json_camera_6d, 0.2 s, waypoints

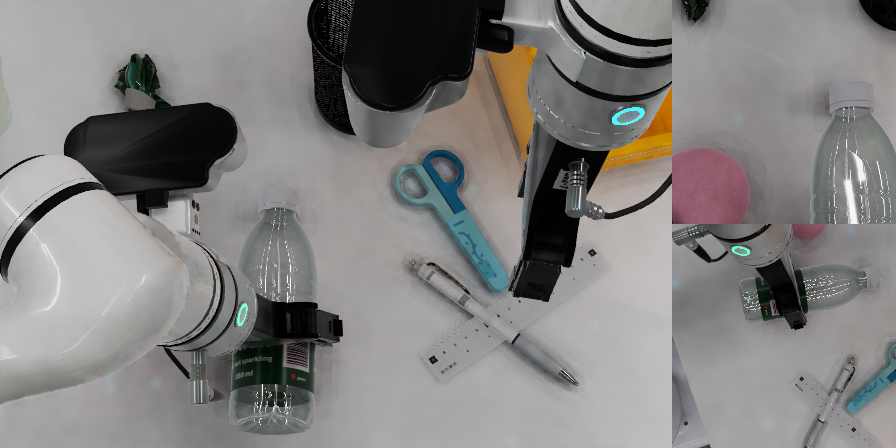R 108 3 595, 0 42 91, 16 -90 41, 53. L -44 79 767, 21 21 96, 98 -9 -19, 59. Camera 761, 0 -42 -91
{"right": {"position": [0.108, 0.003, 0.595], "rotation": [-0.987, -0.145, 0.062, 0.158, -0.898, 0.412], "gripper": 0.053}, "left": {"position": [-0.044, 0.079, 0.767], "rotation": [-0.041, -0.974, 0.224, 0.978, -0.085, -0.192], "gripper": 0.059}}

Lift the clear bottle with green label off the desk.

{"right": {"position": [0.108, 0.003, 0.595], "rotation": [-0.987, -0.146, 0.061, 0.158, -0.897, 0.412], "gripper": 0.053}, "left": {"position": [-0.044, 0.079, 0.767], "rotation": [-0.042, -0.974, 0.224, 0.978, -0.086, -0.190], "gripper": 0.034}}
